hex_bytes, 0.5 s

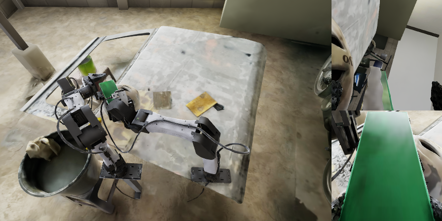R -225 694 453, -49 48 72, 86 17 47, 74. L -302 690 591, 73 13 67, -7 -96 27, 92. Camera 935, 1 85 52, 100 -1 0

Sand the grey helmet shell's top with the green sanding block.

82AB8A5CB7E47F77FF5BB800800800800800800000
